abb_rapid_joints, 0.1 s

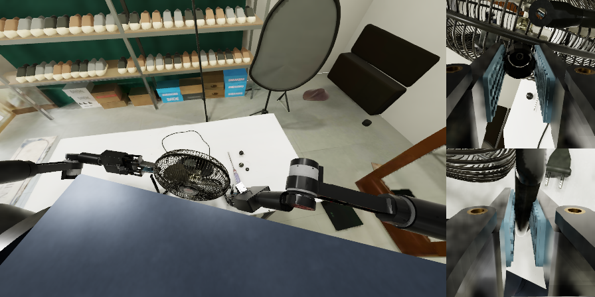R joints -28 63 -112 49 60 45, 315 28 94, 22 45 -87, 72 -68 -16, 10. L joints 57 11 -67 -3 -96 35, 334 369 160, 10 -99 -6, -36 2 -93, 21. Torso joints 324. Base. Head 13 54. Camera 108 13 728, 56 13 -82, 23 -97 0
T_ROB_R: MoveAbsJ [-28.0,63.4,-112.1,49.3,60.4,45.3], vmax, fine, tool0;
T_ROB_R: g_MoveTo 9.5;
T_ROB_L: MoveAbsJ [56.5,10.9,-67.2,-2.9,-96.0,35.1], vmax, fine, tool0;
T_ROB_L: g_MoveTo 21.3;
Set_torso [324.1];
Set_base [0.0,0.0,0.0];
Set_head [13.2,54.4];

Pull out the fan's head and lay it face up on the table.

T_ROB_R: MoveAbsJ [-28.0,63.4,-112.1,49.2,60.4,45.4], vmax, fine, tool0;
T_ROB_R: g_MoveTo 0.0;
T_ROB_L: MoveAbsJ [53.5,5.4,-73.7,-0.3,-92.4,37.2], vmax, fine, tool0;
T_ROB_L: g_MoveTo 0.0;
